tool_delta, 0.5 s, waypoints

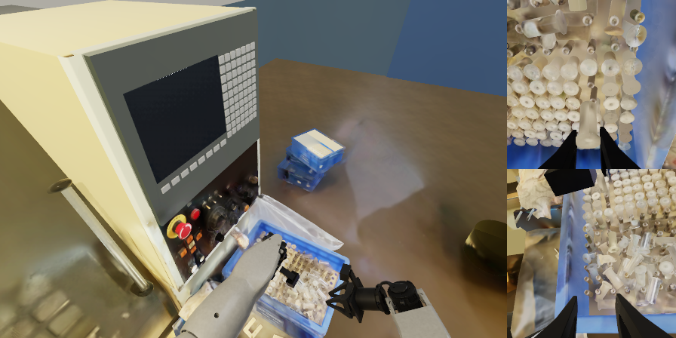R 218 807 326, -73 63 27, 52 26 81, 31. L 26 857 441, -8 99 15, -57 8 -82, 19. Base. Camera 1049, -2 65 76, 100 3 0

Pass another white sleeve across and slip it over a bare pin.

R494498501500499501501 L484499515489492495494
